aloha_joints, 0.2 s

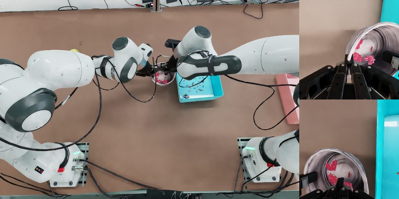R joints 28 22 18 -118 17 152 27, 424 -35 126, -2 34 -94, 4 -94 -34, 2. L joints -33 21 -13 -124 -24 158 -28, 418 47 113, 2 -35 -94, 6 -93 35, 6. Camera -20 55 1069, 30 1 -96, -3 -100 -2
[-0.574, 0.363, -0.235, -2.159, -0.412, 2.754, -0.496, 0.07, 0.493, 0.387, 0.315, -2.064, 0.300, 2.647, 0.476, 0.03]

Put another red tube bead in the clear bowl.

[-0.574, 0.363, -0.235, -2.159, -0.412, 2.754, -0.496, 0.00, 0.493, 0.378, 0.313, -2.073, 0.299, 2.645, 0.478, 0.00]
